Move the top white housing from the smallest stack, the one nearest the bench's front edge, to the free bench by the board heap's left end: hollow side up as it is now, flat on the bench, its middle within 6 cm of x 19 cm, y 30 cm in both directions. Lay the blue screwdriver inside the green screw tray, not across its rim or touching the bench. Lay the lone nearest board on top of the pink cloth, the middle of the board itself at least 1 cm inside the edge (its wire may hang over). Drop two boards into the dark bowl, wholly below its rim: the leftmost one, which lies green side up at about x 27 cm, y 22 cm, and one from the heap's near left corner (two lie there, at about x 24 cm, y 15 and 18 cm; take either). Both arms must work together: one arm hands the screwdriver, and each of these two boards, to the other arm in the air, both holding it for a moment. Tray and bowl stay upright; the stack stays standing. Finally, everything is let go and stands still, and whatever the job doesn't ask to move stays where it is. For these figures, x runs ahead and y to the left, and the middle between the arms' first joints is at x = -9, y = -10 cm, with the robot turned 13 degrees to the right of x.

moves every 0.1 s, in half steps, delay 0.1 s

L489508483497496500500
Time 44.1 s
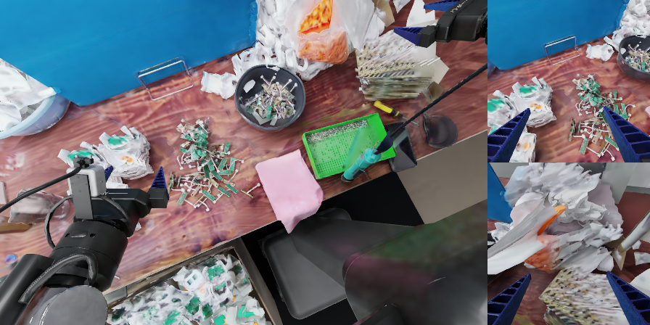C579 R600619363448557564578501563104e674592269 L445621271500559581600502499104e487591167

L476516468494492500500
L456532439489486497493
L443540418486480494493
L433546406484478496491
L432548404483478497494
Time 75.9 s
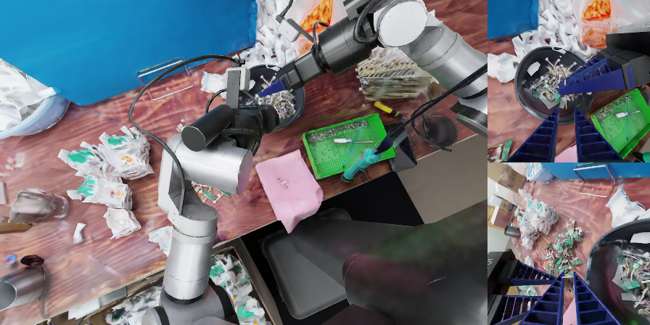C579 R511632318420558486535565567014e621597299 L512634310536566566593465485023e479601203

R520546520506500475490 L422526425480512520500
R528564528507500465490 L419548425475516523500
R533574532508498458490 L413558423473516524500
R531578531508498455490 L415556424475516523500
R523580520504500467490 L415558424472516523500
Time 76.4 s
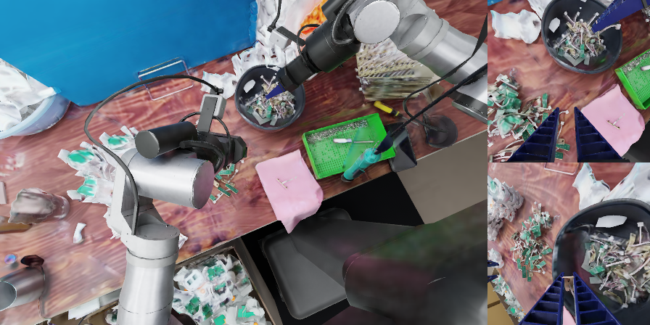C579 R517647324441580489552548570014e614592303 L493643290530583547595479477023e469591196

R514580511501500482490 L416558423472516523500
R509564506501500490490 L418556424475516523505
R503542503 L416554423475516523505
R499520501500500500519 L416556420472516523500
R500508500500500500519 L416556420472516523500e496492501
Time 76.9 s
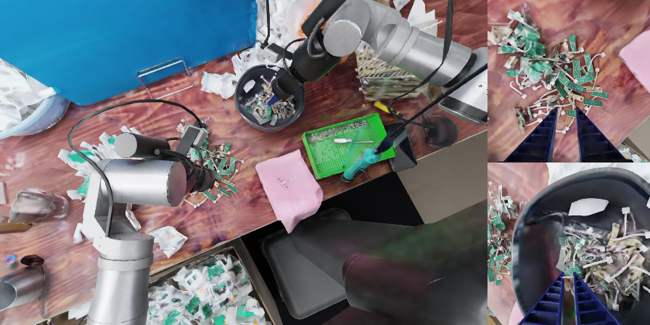C579 R520663327451587491558540571015e607590302 L472657270516596521593492465027e465583194

R501482499500500500514 L426548432475514520500e497498503
R504460499e520484520 L438542441479512518500
R508426500499500507500e543482525 L452530458486510514500
R510404499501498513500 L466522469489506509500
R503396486499498530500 L480510486496504504500
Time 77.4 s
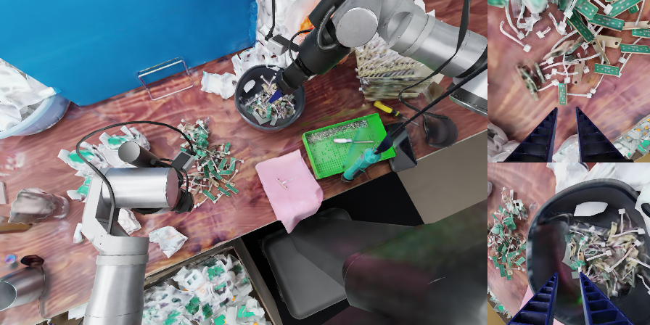C579 R521652327449585490557543570031e612588305 L456668255501600501589499455027e464582194

R498396473493500544500 L493500496
R500414475492502542500
R497424477496500538500
R497446483497500528500
R499464490497500520500
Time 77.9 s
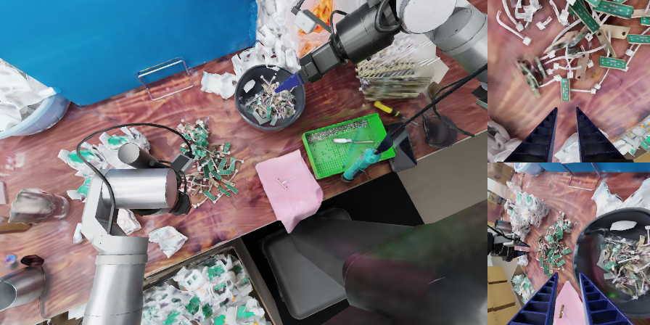C579 R521629321423563486539563568031e629593303 L454669254500600500589500454027e464582194

R499482496499500510500
R501496501
hold
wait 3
L497520497
L496538496
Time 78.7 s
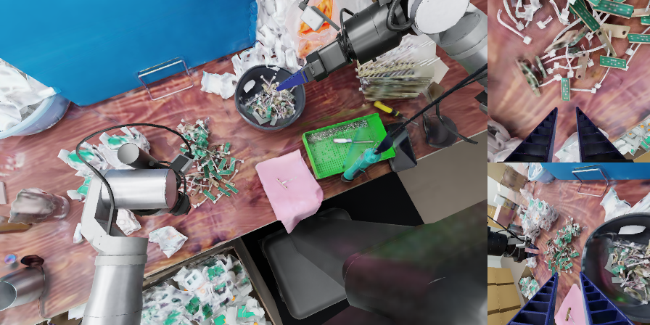C579 R521626320419557486535566567031e631594301 L454669254500600501589501454027e464582194

L499544493
L500538497
L500528500
L501520501
L500510503499500499472
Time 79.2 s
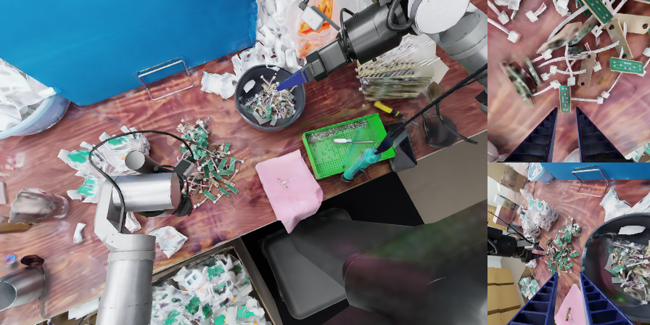C579 R521626320419557486535566567031e631594301 L453678253500600500589500454027e466585195

L501504501499500499472
L501504499499500501486
L501502499499500501487
L501500499500500500487
L501502499500500500487
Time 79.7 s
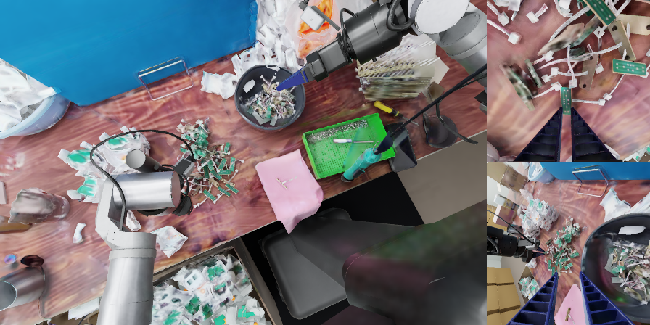C579 R521626320419557486535566567031e631594301 L453678254500600500589500453014e466585196

L501502499
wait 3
L501482499
L501462499
L503430508501498499490
L511408514504496496490
L534414542514494491490
L558428561520490486490
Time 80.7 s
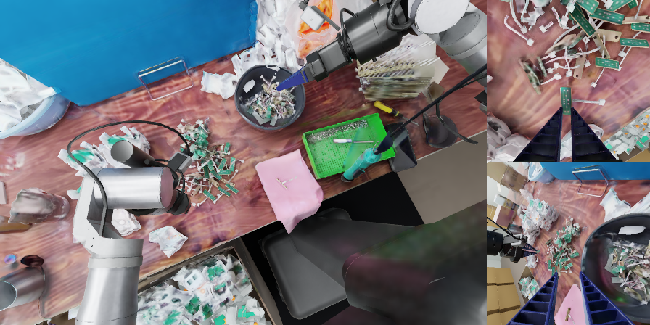C579 R521626320419557486535566567031e631594301 L456663256503600503590499456014e463580194

L574448573521486482490
L580462582524484479490
L584466586525484477490
L581464586527484479490
L581464586527484479490
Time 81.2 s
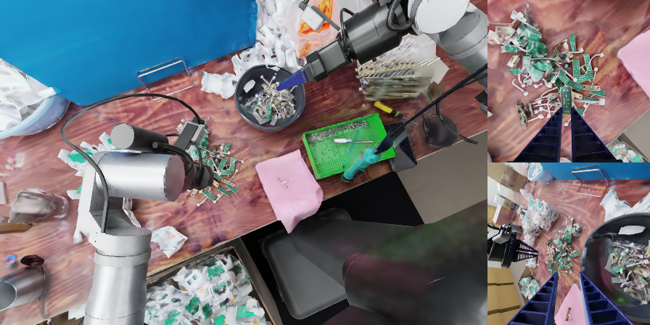C579 R521626320419557486535566567031e631594301 L476652275519595524594489469014e465584196

L582464584527484479490
L582464584525484480490e534550522
L582464584525484480490e540552525
L584464586527484479490
L584464583527486479490
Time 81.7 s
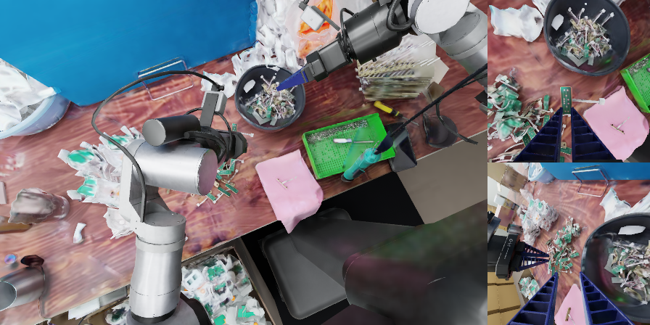C579 R521626320419557486535566567031e631594301 L497644297530582549595477481014e473596201

L575468572523488480490
L564472563520488483490
L547480546514492489490
L536484532511496491490
L516490518506496497490
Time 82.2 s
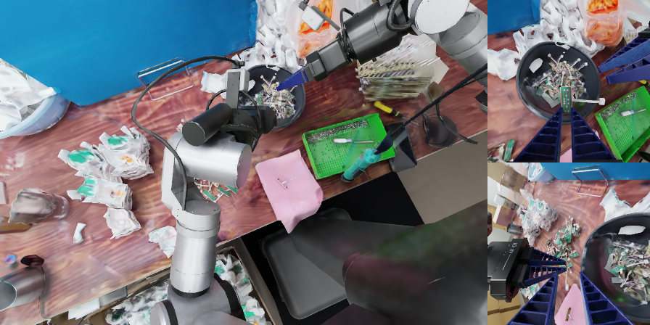C579 R521626320419557486535566567031e631594301 L513637313535567566593466486014e482604206

L506496506
L501496501
L501496501
hold
R487508499500500500496
R472518497
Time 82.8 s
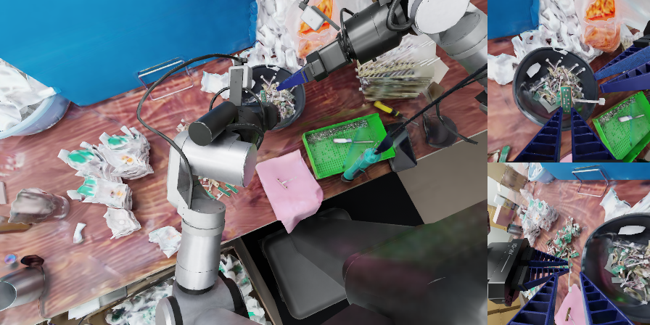C579 R521626320419557486535565567030e631595301 L514636314534566567593466487014e484605207

R465522493500500500494
R466522494
R472520494
R477516494
R482512496
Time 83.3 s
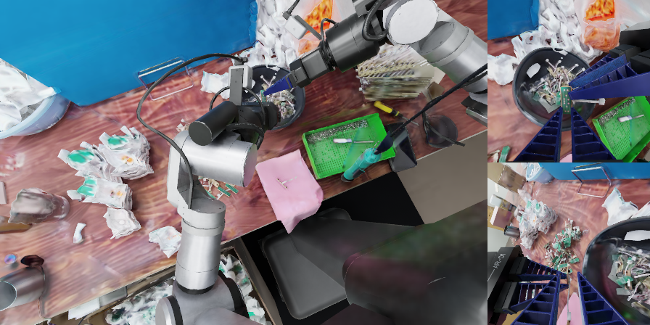C579 R513631319419557486535565567025e625596300 L514636314534566567593466486014e484605207

R484508496
R492504497500500500475
R497502497500500500475
R499500499500500500489
hold
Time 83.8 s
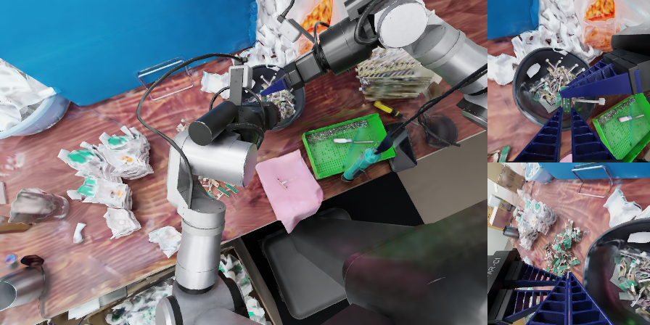C579 R511632319419557486535565567003e623596300 L514636314534566567593466487014e484605207

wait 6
L500500500501502499523
L500500500501502499523
L493490487500500500517
L484480476
R506512508504498493498 L472472455500500500506
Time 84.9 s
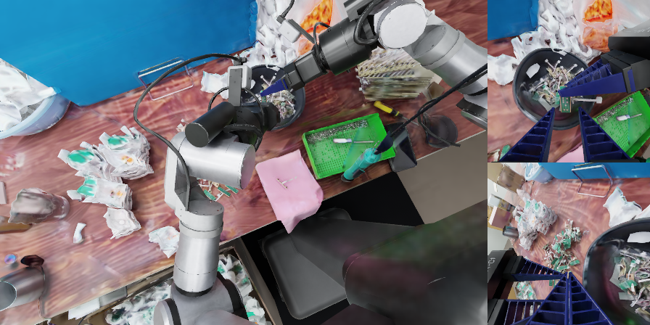C579 R511633319419558486535565567003e623596300 L514634313535565567593465486035e483604204

R513524518511498486498 L459472437500500500506
R526542537520496474497 L442488425499500501517
R536558549528494466498 L433502420499500501515
R540564556532494462498 L436508428499498501518
R543568556532496459498 L446508438500498500511
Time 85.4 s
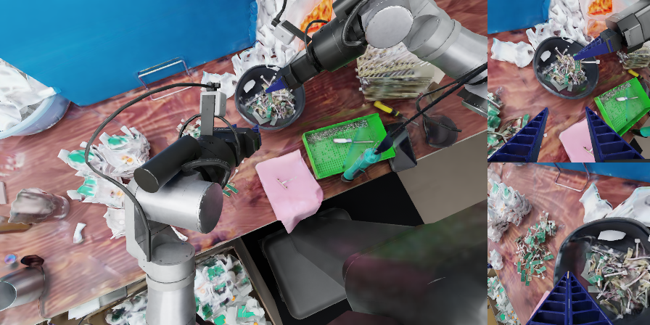C579 R516643327433574495544544578003e619592303 L502630296535566567593465486057e479598189

R533576547525496469498 L462504454500500500510
R521582530517496477498 L469506466499498501506
R516570515508500486498 L484504485
R504548504 L494502494
R501524501500500500529
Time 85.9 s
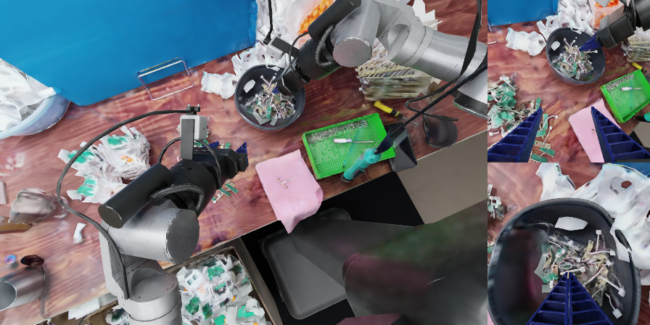C579 R522661336451587508549520585003e613590304 L494631287534566567593465486069e480594179

R504512499499500499529
R504486499500500500521
R506466500500500500505
R516440501500500500505
R521420501
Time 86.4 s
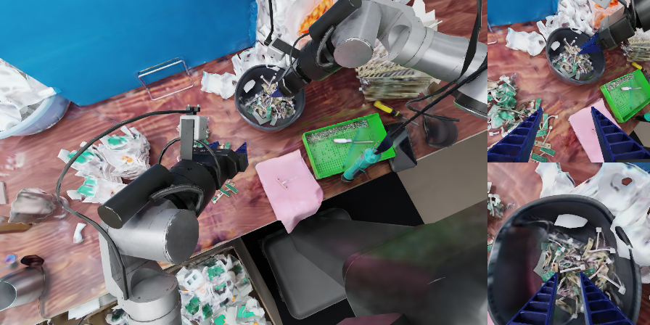C579 R524659335451587507549520585032e615589305 L494631287535566567593465486069e480594179

R535410501501498501517
R548408500501498501515
R552424501501500501522
R549438498501500501516
R538458498500500500515
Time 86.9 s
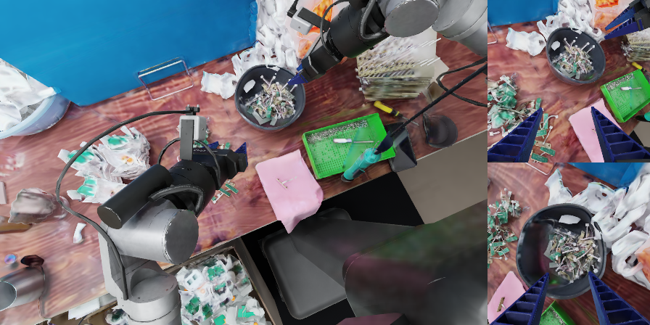C579 R534638335451587508549520585058e626584310 L494631287535566567593465486069e480594179

R527470501500500500508
R514486500
R507496501
hold
hold
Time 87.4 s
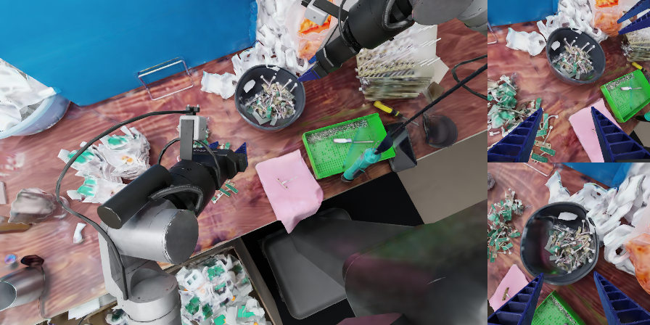C579 R539633335450586508549520585069e630582310 L494631287535566567593465486069e480594179

hold
hold
hold
hold
hold
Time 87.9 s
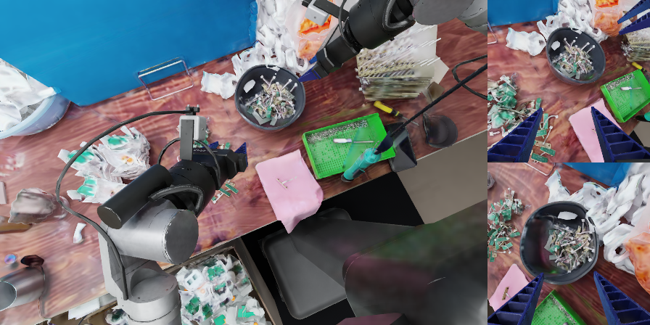C579 R539633335451587508549520585069e630582310 L494631287535566567593465486069e480594179

hold
hold
hold
hold
hold
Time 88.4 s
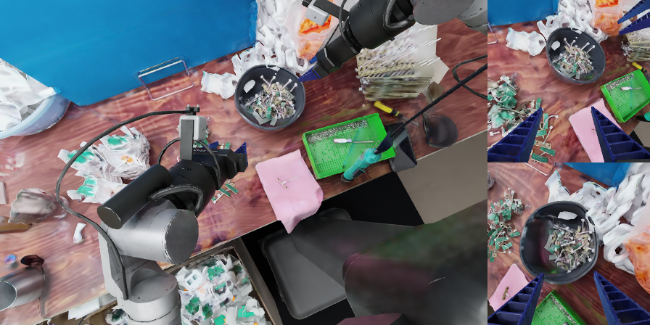C579 R539633335451587508549520585069e631582310 L494631287535566567593465486069e480594179

done
